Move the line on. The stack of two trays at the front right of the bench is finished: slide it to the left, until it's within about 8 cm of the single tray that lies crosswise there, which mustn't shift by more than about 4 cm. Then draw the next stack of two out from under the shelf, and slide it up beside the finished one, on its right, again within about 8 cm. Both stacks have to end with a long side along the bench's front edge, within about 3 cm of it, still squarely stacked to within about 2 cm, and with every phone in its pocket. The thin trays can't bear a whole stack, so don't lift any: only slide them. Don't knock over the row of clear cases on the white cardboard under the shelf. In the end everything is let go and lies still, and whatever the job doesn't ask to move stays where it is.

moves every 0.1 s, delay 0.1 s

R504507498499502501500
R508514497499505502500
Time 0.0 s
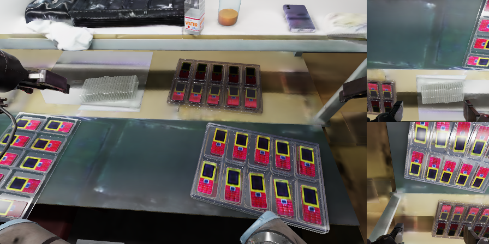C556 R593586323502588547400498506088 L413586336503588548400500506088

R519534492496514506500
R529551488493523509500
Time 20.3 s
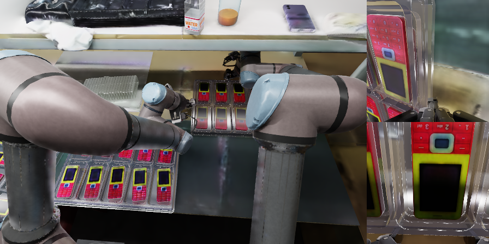C556 R562688441503595532400500507088 L500683397541580544409542507000

R497501464 L496488490
R498501464 L496488491
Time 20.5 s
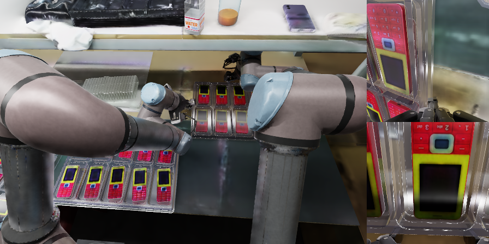C556 R562688437503595532400500507088 L500682395541580544410542507000

R498501464 L496487491
R498501464 L495487491
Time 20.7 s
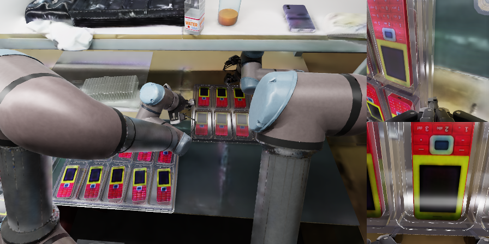C556 R561688433502595532400500507088 L499681394541580544410542507000

R497501464 L495486491
R497501464 L495486491
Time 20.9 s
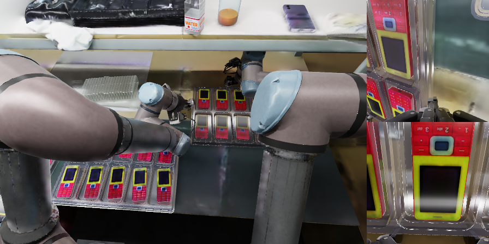C556 R561688429502595532400500507088 L499679393541580544410542507000

R497501464 L496486491
R497501464 L496486491
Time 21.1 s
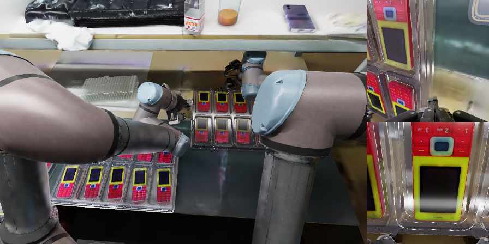C556 R561688425502595532400500507088 L498678392541580544410542507000

R497502464 L496485491
R497502464 L495485491
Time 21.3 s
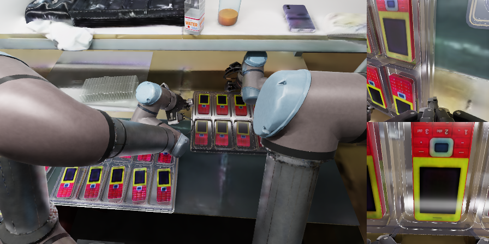C556 R561688421502595532400500507088 L498676391541580544410542507000

R498502464 L495485490
R498501464 L495484490
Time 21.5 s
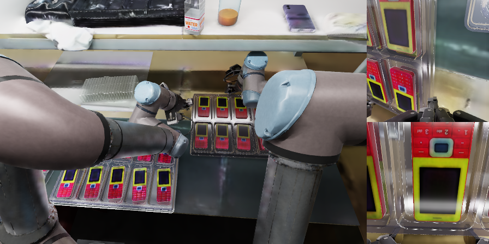C556 R560688417502595532400500507088 L497674390541580544410542507000

R498501464 L495484490
R497501464 L495484490
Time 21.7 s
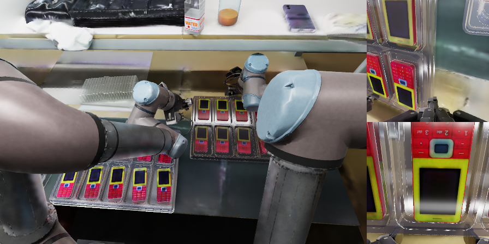C556 R560688413502595532400500507088 L496673389541580544410542507000

R497501464 L495484490
R497501464498500501500 L494484489
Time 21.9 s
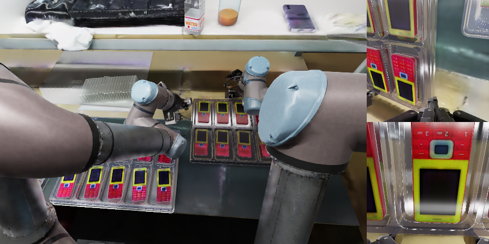C556 R560688408502595532400500507088 L496671387541580544410542507000

R497501464 L494484489
R497502464497500501500 L494484489
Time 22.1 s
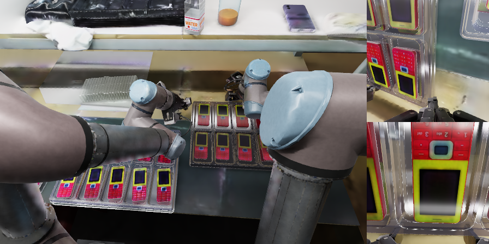C556 R559688404502595532400500507088 L495669386541580544410542507000

R497502464496500500500 L494484488
R497502463496500500500 L493483488
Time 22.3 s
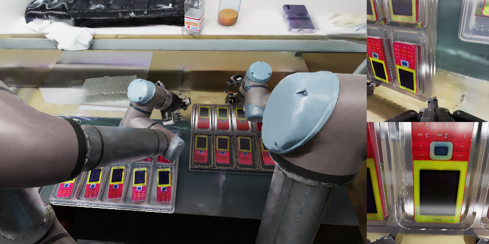C556 R559688400502595531400500507088 L494667385541580544410542507000

R498502464495500500500 L493483487
R498502463495500500500 L493483487
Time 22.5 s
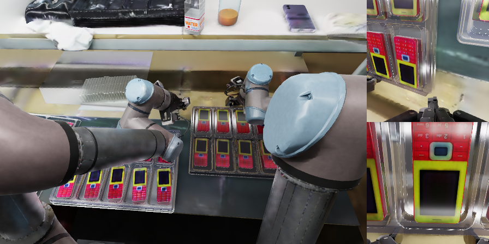C556 R559688396502595530400500507088 L494665383541580544410542507000

R498502463495500500500 L492484486
R498502463496500500500 L492484486
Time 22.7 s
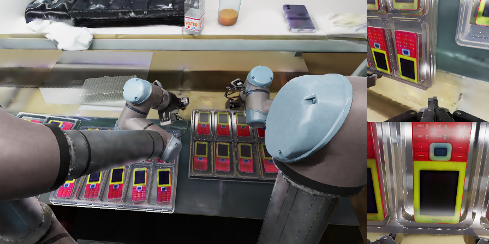C556 R559688392502596528400500507088 L493663382541580544410542507000

R498502463496500500500 L491484485
R498502463496500500500 L491484484
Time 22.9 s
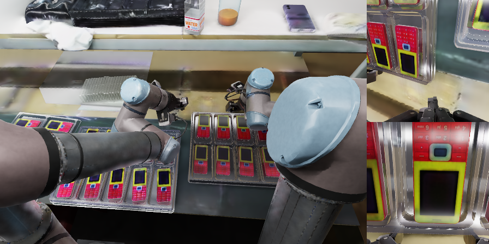C556 R558688388502596527400500507088 L492662380541580544410542507000

R498501464496500500500 L491484484
R498501464495500500500 L490485483
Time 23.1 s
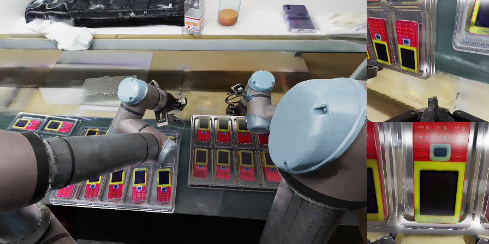C556 R558688384502597525400500507088 L491660378541580544410542507000

R498501463495500500500 L490485483
R498501463495500500500 L490485482
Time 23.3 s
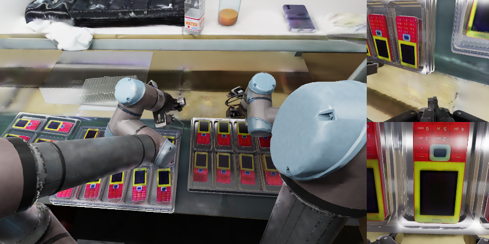C556 R558688380502597524400500507088 L490658376541580544410542507000

R498501463496500500500 L489485481
R498502463496500500500 L489485480
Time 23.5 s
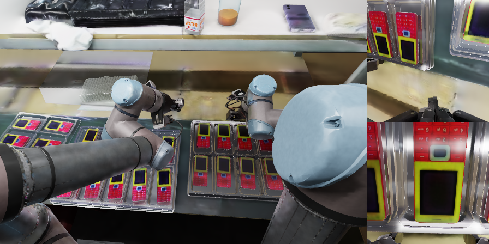C556 R557688375502598522400500507088 L488656374541580544410542507000

R497502464496500500500 L488486479
R498501468496500500500 L489488481
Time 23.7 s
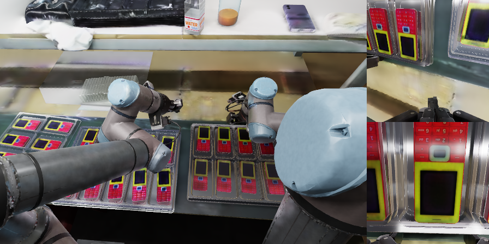C556 R557688371501598521400500507088 L487655371541580544410542507000

R498501472496500500500 L490490483
R499501480 L493493488
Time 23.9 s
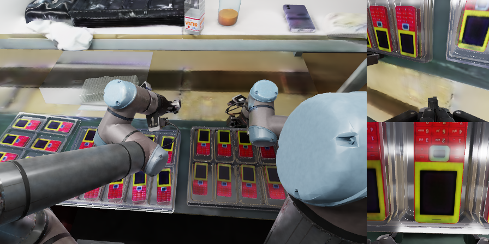C556 R557688367501598519400500507088 L486653369541580544410542507000

R499501486 L496495493
R500501491 L498497496
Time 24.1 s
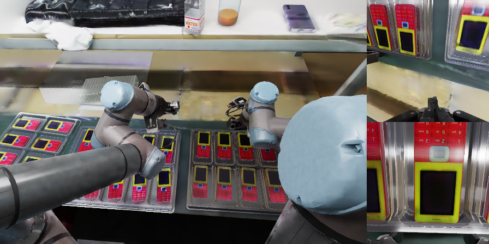C556 R557688365501598518400500507088 L485652367541580544410542507000

R500501495 L499498498
R500501496
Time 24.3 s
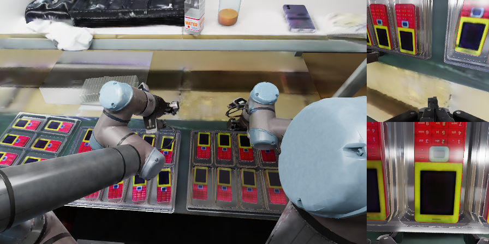C556 R557688364501598518400500507088 L484652367541580544410542507000

R500501497
R500501497
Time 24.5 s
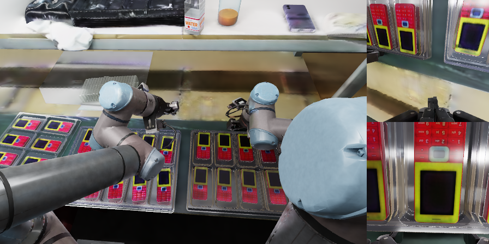C556 R557688364501598517400500507088 L484652367541580544410542507000

R500501498
R500501498
R500498501 L500500500500499500540
R501495504 L500500500500499500540
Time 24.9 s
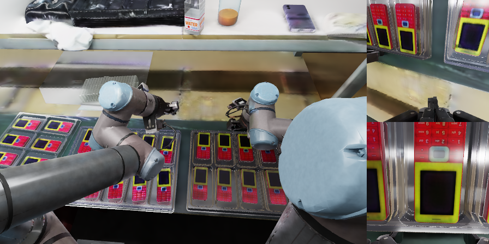C556 R557688364501598517400500507088 L484651367541580544410542507000

R501484506 L500500500500499500540
R501472510 L500500500500500500540
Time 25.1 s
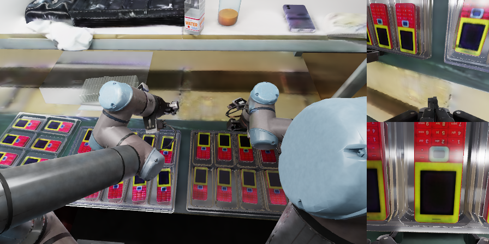C556 R557688364501599517400500507088 L484651367540580544410542507005

R501456507 L500500500500500500540
R500443501 L500500500500500500540
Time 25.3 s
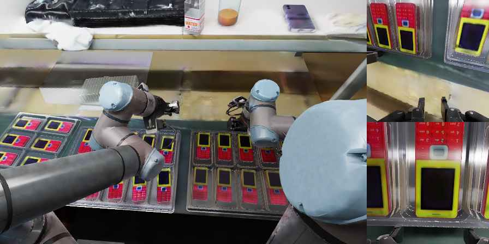C556 R557686365501599516400500507088 L484651367540580544410542506033

R500441495 L500500500500500500540
R499442490 L500500500500500500540
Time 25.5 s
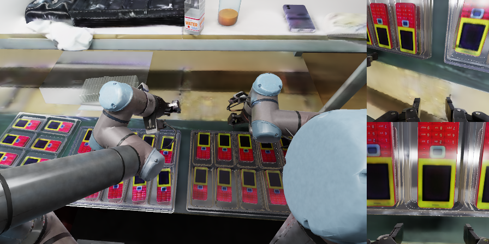C556 R557680365501599517400500507088 L484651367540580544410542506043

R499453490 L500500500500500500540
R500463490 L500500500500500500527
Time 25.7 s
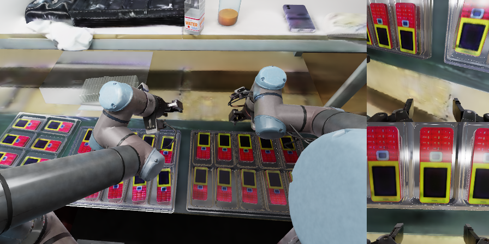C556 R557673364501599517400500507088 L484651367540580544410542506068

R500475494 L500500500500500500512
R500485496 L500500500500500500507
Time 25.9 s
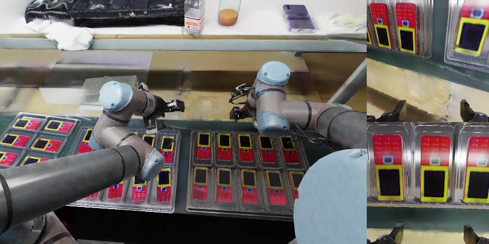C556 R556668363501599517400500507088 L484651367540580544410542506082

R501491498
R501495500
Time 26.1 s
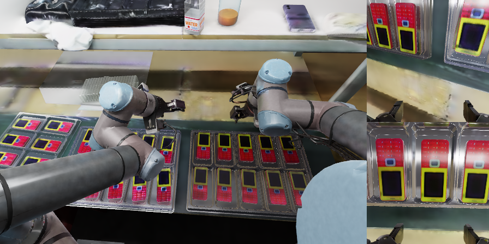C556 R556666362501599517400500506088 L484651367540580544410542506087

R501497500
R501498501
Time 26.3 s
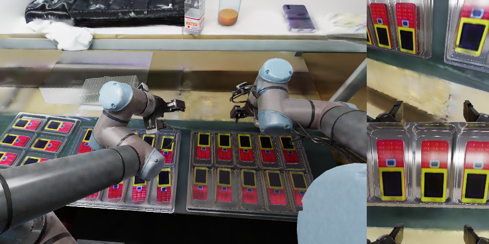C556 R556665362501599517400500506088 L484651367540580544410542506087

R500498501
hold
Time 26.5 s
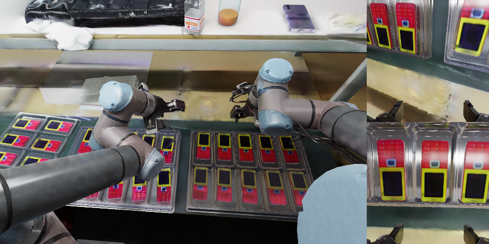C556 R557665362501599517400500506088 L484651367540580544410542506087

hold
hold
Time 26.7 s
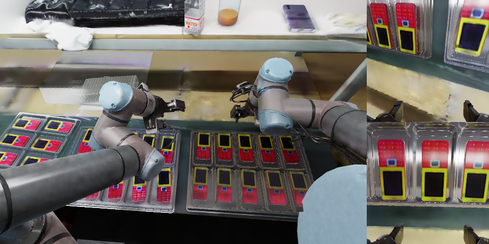C556 R557665362501599517400500507088 L484651367540580544410542506087

hold
hold
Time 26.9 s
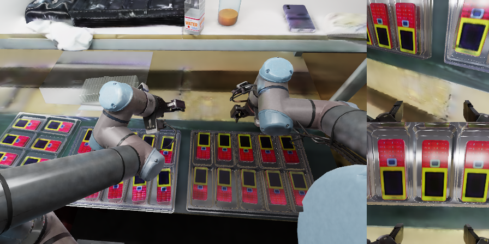C556 R557665362502599517400500507088 L484651367540580544410542506087

hold
hold
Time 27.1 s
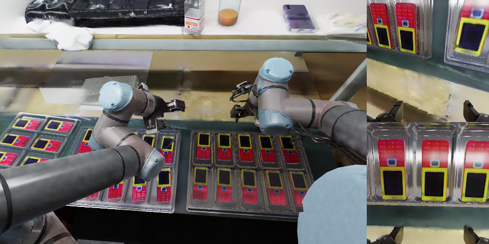C556 R557665362502599517400500507088 L484651367540580544410542506087

hold
hold
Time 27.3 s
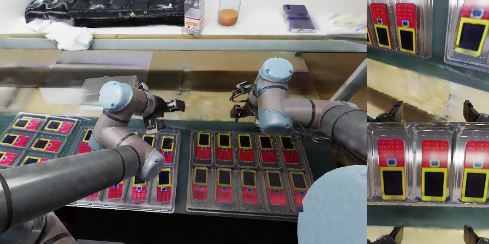C556 R557665362502599517400500507088 L484651367540580544410542506087

hold
hold
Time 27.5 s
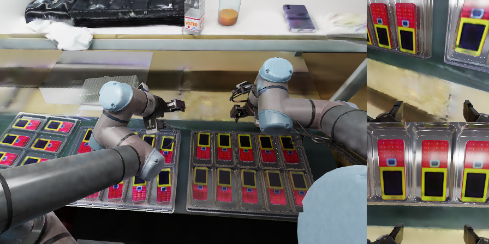C556 R556665362502599517400500507088 L484651367540580544410542506087

hold
hold
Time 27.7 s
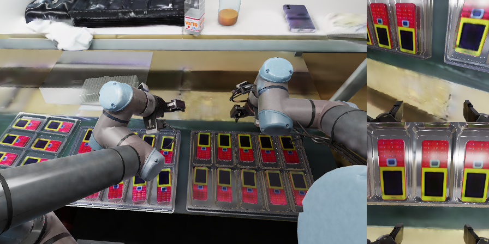C556 R556665362502599517400500507088 L484651367540580544410542506087

hold
hold
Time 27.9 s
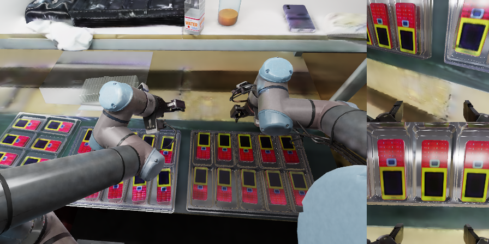C556 R556665362502599517400500507088 L484651367540580544410542506087

done
